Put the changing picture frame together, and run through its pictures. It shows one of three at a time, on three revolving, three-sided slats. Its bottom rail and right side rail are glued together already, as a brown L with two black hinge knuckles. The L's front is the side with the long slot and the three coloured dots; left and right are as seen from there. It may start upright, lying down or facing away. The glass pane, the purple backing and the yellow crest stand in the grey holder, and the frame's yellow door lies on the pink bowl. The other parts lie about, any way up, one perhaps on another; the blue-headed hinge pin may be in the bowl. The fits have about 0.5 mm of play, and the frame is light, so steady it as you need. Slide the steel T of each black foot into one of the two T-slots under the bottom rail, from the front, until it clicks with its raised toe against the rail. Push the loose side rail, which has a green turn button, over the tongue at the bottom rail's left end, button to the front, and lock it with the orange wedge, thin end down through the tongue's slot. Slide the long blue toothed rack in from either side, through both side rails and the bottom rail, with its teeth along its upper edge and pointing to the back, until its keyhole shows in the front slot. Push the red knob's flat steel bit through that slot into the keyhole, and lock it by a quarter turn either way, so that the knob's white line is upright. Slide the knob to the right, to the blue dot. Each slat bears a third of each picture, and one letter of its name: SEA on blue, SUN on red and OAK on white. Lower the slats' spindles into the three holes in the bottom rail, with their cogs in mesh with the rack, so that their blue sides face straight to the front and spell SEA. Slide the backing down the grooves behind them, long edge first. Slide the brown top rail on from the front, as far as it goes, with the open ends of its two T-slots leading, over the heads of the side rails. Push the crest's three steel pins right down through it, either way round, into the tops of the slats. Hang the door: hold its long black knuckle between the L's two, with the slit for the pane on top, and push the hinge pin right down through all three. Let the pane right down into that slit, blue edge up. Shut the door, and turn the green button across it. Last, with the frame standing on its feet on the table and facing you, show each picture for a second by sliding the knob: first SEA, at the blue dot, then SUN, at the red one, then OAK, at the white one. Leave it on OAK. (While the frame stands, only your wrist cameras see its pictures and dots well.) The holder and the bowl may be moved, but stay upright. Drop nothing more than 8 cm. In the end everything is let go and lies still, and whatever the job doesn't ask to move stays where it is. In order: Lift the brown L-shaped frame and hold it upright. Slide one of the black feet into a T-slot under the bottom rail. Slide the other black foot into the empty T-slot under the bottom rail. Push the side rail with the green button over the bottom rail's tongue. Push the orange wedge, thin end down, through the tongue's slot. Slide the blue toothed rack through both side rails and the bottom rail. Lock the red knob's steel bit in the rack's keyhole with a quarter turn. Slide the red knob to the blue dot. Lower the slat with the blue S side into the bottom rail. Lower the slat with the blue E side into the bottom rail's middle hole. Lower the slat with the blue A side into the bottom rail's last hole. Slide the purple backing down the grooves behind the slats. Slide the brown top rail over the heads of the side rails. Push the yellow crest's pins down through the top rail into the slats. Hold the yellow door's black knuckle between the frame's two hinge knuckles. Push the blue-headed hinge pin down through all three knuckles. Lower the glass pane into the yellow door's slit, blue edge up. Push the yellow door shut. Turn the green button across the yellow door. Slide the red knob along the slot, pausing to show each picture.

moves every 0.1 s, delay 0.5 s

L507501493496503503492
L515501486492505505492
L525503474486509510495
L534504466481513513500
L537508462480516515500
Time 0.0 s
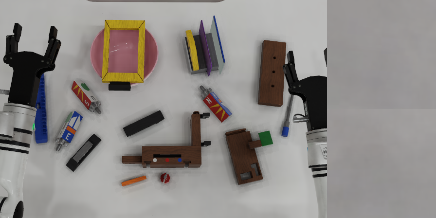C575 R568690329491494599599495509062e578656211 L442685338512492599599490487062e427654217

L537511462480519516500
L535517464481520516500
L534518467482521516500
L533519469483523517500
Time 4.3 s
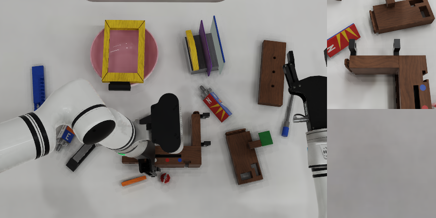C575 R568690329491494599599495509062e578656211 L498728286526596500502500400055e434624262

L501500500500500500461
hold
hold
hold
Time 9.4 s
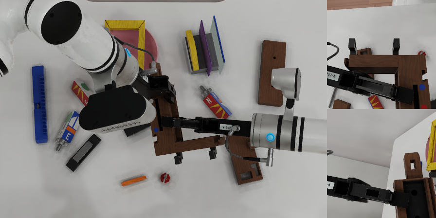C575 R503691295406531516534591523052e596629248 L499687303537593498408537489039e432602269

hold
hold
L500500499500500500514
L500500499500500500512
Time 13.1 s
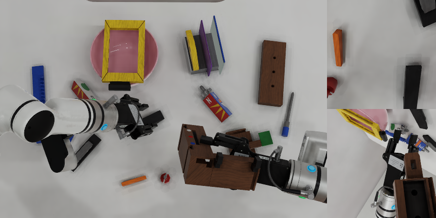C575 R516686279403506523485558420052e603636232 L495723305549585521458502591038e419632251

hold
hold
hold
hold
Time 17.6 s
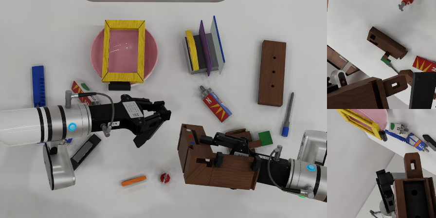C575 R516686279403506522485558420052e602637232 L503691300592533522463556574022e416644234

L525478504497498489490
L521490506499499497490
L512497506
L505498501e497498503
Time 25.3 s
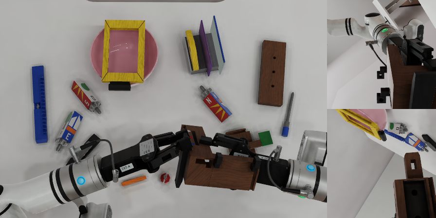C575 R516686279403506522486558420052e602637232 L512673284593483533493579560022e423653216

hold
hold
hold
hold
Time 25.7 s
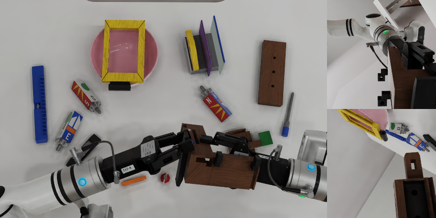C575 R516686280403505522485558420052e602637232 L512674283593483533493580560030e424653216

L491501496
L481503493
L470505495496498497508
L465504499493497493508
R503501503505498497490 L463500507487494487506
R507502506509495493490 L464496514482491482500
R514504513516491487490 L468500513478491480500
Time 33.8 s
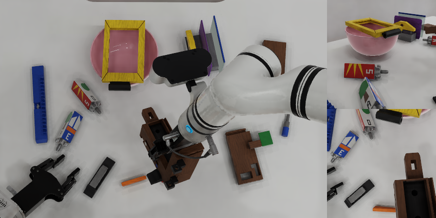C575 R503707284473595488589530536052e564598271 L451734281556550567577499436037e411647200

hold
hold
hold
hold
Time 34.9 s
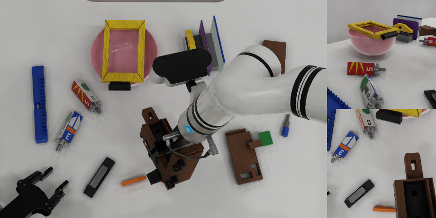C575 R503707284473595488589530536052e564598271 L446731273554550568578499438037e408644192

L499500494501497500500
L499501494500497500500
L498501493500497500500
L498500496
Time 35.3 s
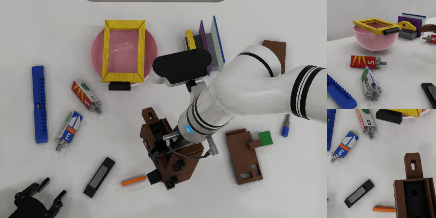C575 R503707284473595488589530536052e564598271 L445732269550550571582500443037e411644186

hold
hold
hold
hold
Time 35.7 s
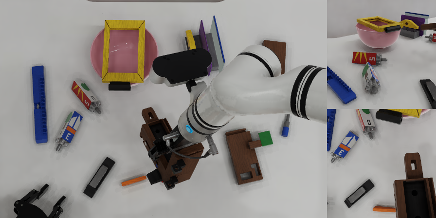C575 R503707284473595488589530536052e564598271 L444733266547550573584500446037e413644183

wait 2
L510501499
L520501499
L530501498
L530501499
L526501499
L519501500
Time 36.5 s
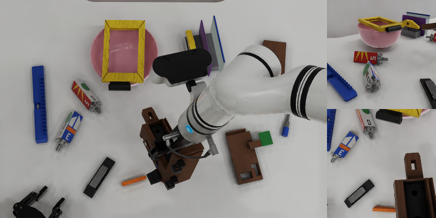C575 R503707284473595488589530536052e564598271 L444733265546550574585500447037e415644182

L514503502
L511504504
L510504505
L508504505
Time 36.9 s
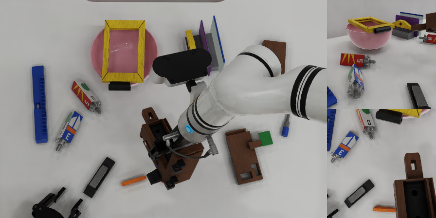C575 R503707284473595488589530536052e564598271 L455733265546550574585500447037e419645179

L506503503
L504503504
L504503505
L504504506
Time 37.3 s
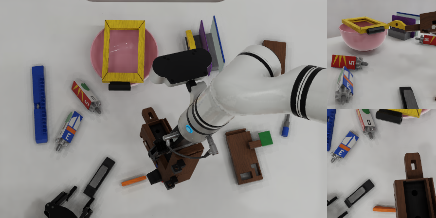C575 R503707284473595488589530536052e564598271 L460734266546550574585500447037e422646179

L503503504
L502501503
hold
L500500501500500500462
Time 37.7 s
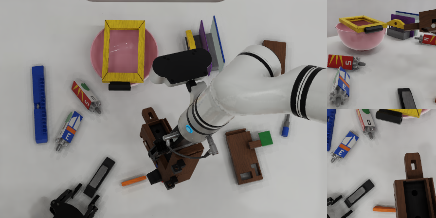C575 R503707284473595488589530536052e564598271 L462735267546550574585500447037e423648180

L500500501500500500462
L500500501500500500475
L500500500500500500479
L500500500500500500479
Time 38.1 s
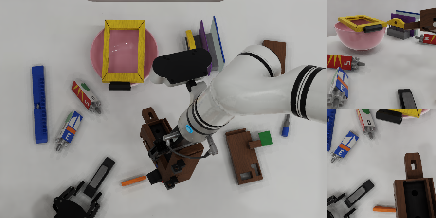C575 R503707284473595488589530536052e564598271 L463736269546550574585500447037e424648182

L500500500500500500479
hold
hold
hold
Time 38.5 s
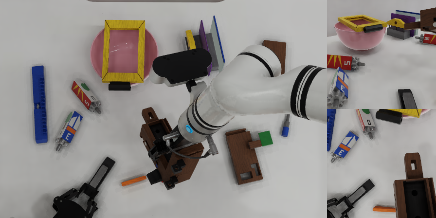C575 R503707284473595488589530536052e564597271 L463736269546550574585500447022e423648181

hold
R502495501505496498490 L501489501
R505490502509491497490 L502479501499501500490
R507496502514485495490 L513473507498507500490
R511505504518483493490e493487500 L523472513497513500490
R509511501515484494490e497501500 L534468520497518501490
R505514500510488497490 L538468523496521501490
R501509498504494499490 L531475518497518501490
R502504497 L520483512499513501490
Re508510500 L509494504499506501490
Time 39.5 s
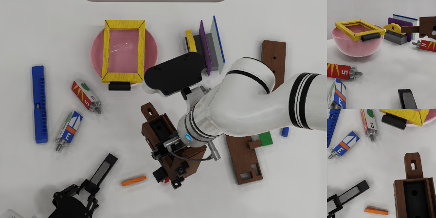C575 R505706286479598500584518551052e563591271 L466729271550552570582497443022e416644182

Re508509500 L503498502
hold
hold
hold
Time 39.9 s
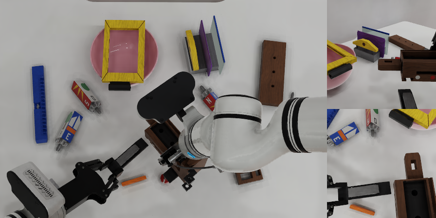C575 R507710286483598509577507563052e562593272 L479718279564555553567493426022e399638202

hold
hold
hold
hold
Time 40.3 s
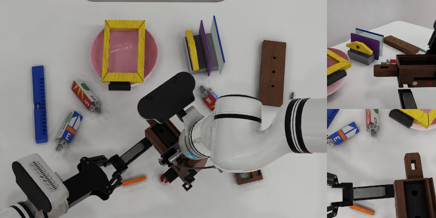C575 R507710286483598509577507563052e563594271 L480717280566556551565493424022e397637207

hold
L502499501
L505498503500501501490
L506498504
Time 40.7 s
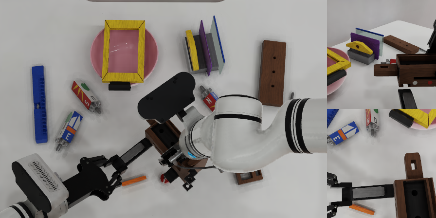C575 R507710286483598509577507563052e563594271 L480717280566556551565493424022e397636207

L506498505
L504499503
L503499501
hold
hold
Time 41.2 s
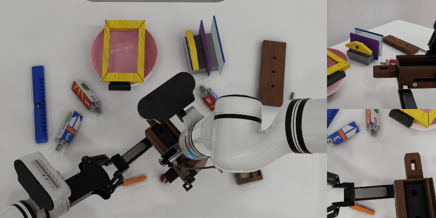C575 R507710286483598509577507564052e563595271 L481716281565556550564494424022e397636209

hold
hold
hold
hold
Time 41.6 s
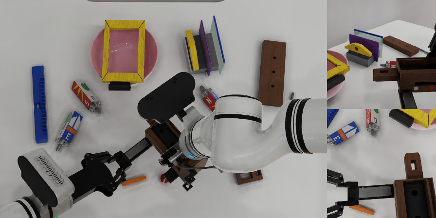C575 R507710286483598509577507564052e563595271 L482716282565557550564494423022e397636210

L500499501501500501490
L501499501
L503499501
L504500502
L504500504
L504500504
L503500504
L504500503
L503500502
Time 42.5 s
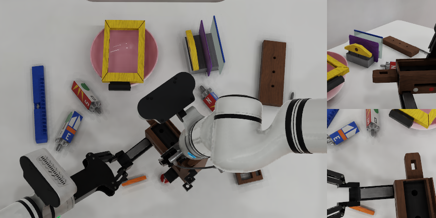C575 R507710286483598509577507564052e563595271 L483716282565557551564495423022e397636211

hold
hold
hold
L504500504
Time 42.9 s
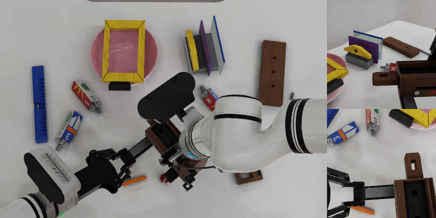C575 R507710286483598509577507564052e563595271 L484716283565557551564495423022e398637212

L508500507
L510501508
L510501508
L510501508
L509500507
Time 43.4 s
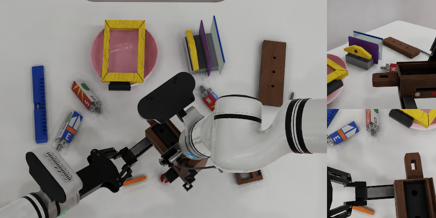C575 R507710286483598509577507564052e563595271 L485716284565557551564495423022e398637213

L506500505
L505500505
L506500505
L506500505
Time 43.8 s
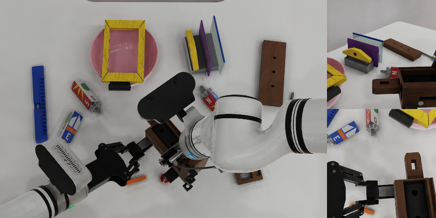C575 R507710286483598509577507564052e563595271 L489716287565557551564495423022e400638217

L504500503
L504500503
R498499499 L505500504
R498499499 L503499503
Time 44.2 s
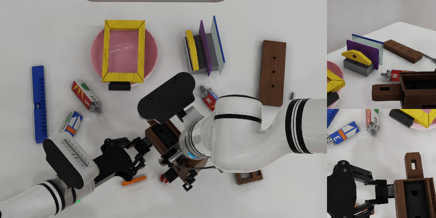C575 R507710286483598509577507564052e563595271 L491717289565557551564495423022e402639220

hold
hold
hold
hold
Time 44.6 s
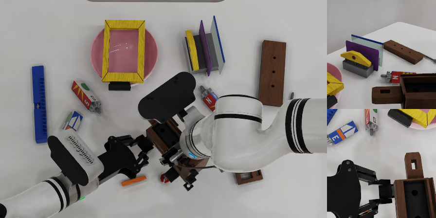C575 R507710286483598509577507564052e563595271 L493717290565557551564495423022e403640221

hold
L500500501501500500514
L500500501501500500508
L500500500500500500506
L501500499
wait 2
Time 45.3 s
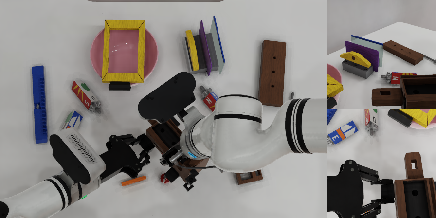C575 R507710286484598509577507563052e563595271 L493717291565557551564495423022e403640222

hold
hold
hold
hold
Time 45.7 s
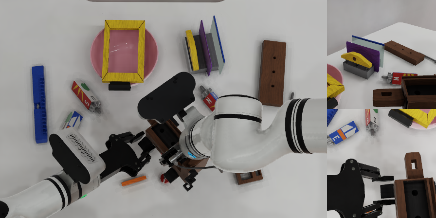C575 R507710286483598509577507563052e563595271 L493717291565557551564496423029e403640222

L494494494
L486487488
R501503505501494500490 L482487487
R503505513503488500490e514520498 L481490488
R499508519504481502490e518530496 L487496494
R497511522504475503490 L492500499
R498517522504472502490 L496501501
R499522520504471501490 L496502501
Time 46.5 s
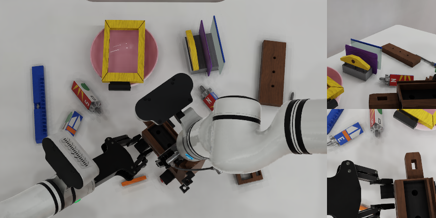C575 R505710285482598509575508566052e564596271 L491713288566556550563495423029e400637220

R500528512502473498490e484535492 L496502501
R501531508501475496490e473534491 L495503501
R502526503500482496490 L496502501
R504519501500489497490 L498501501
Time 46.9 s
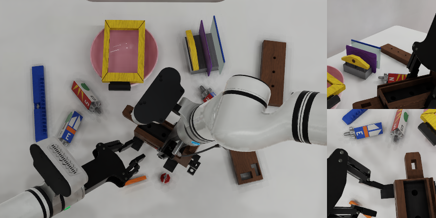C575 R503713292475597508547505588052e567605270 L488711285566556550563495423029e397635217

R504510501500495498490
R504504499
R503501500
R503501499
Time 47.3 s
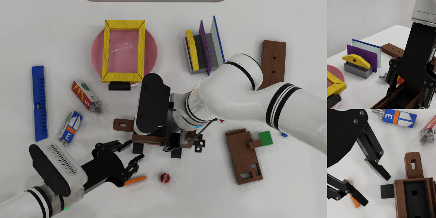C575 R502723297475597502507500600052e561617267 L488711285565556550564495423029e397635217

R503501499
R504501499
R503501499
R503501500
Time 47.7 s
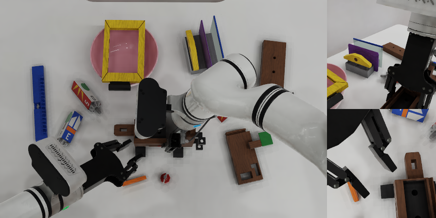C575 R502726298476597500500500600052e556620266 L487711286565557551564496423029e397634217

R502500500
hold
hold
hold
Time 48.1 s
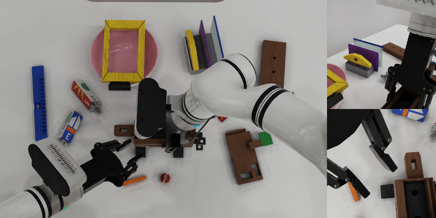C575 R502726298476597500500500600052e556620266 L487711286565557551564495423029e397634217

hold
R501503501
R501506502
R500508502
R498505500
R498504499
R498505499
R498503499
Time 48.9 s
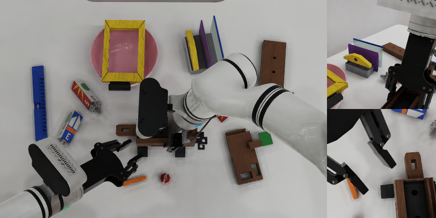C575 R503727298477597500500500600052e555620266 L487711286565557551564496423029e397634217

R498501499
R498501499
R498501499
R498501499
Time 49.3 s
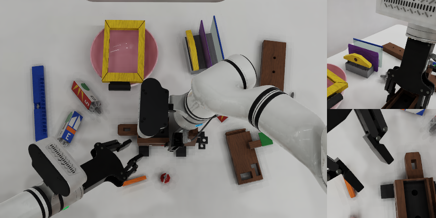C575 R503729299477597500500500600052e554622265 L487711286565557551564496423029e397634217

R498501499
R498501499
R498501499
R498501499
R498501499
R498501499
R498501499
R498501499
R498501499500499501514
R498501499500499501511
R498501499500500501510
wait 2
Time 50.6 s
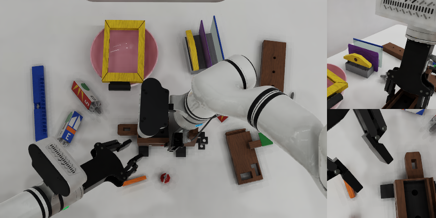C575 R503730299477597500500500600052e553622265 L487711286565557551564496423029e397634217

hold
hold
hold
hold
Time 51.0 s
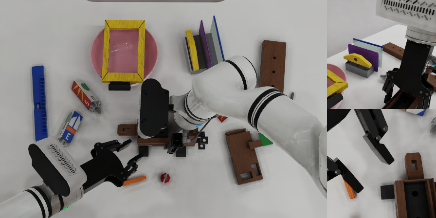C575 R503730298476597500499500600061e554622265 L487711286565557551564496423029e397634217

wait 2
R503490500
R505480500
R507470502500499500500
R505465501498498501500
R505457502496497503500
R507452502495497505500
R526458495498505507500
R542466486501511507500
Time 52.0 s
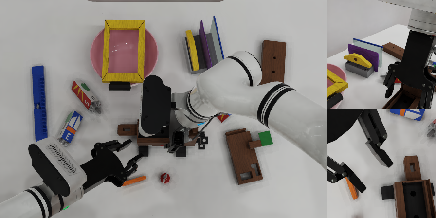C575 R504724298475597500500500600061e558619266 L487711286565557551564496423029e397634217

R551488476502518510500
R545504472503525514500
R546512467503527515500
R543511467504527515500
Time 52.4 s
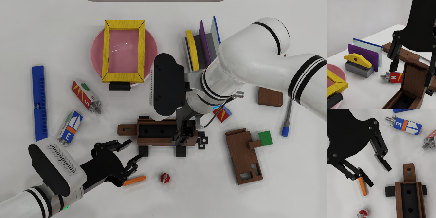C575 R507707298470595494498505600061e569610268 L487711286565557551564496423029e397634217

R543511469503528515500e548503430
R543511468503527515500
R543512470503529515500
R540514471502532512500
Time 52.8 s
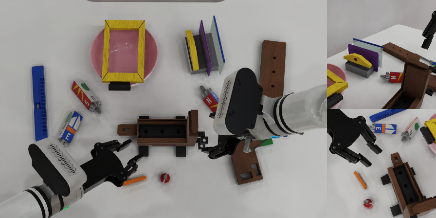C575 R525703291455589510528504596061e601606254 L487711286565557551564496423029e397634217

R524509482501518509500e491541405
R512514487502517505500e485537427
R513516493504530506500e487524462
R503529491504529496500
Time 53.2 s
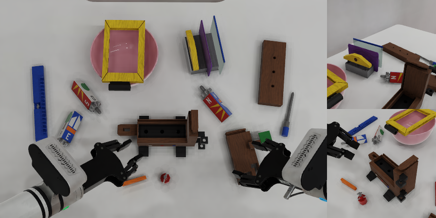C575 R542707279445576535561508579061e619609226 L487711286565557551564496423029e397634217

R492536494500528491500e471551505
R483526498499520493500
R484517499499514496500
R493509501500507497500
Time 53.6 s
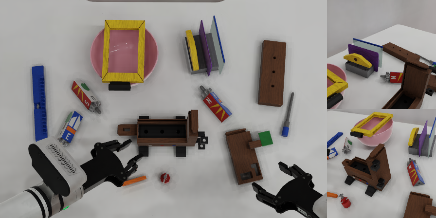C575 R552712273453568556583512555061e618620199 L487711286565557551564496423029e397634217

R496504499e491507491
Re497501492
hold
hold
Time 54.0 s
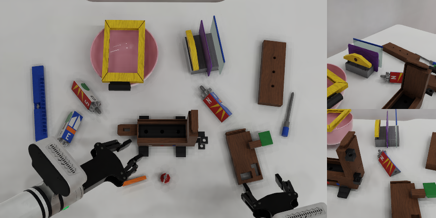C575 R550723272481570569597501526061e609635199 L487711286565557551564496423029e397634217

hold
R497505508
R495510516
R494513523
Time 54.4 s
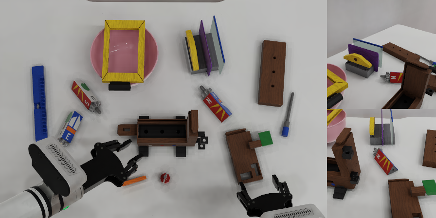C575 R549724272485571569598499522061e605639197 L487711286565557551564496423029e397634217

R494514523e488512509
R494513520e488510506
R496509514
R497508511
R498507510
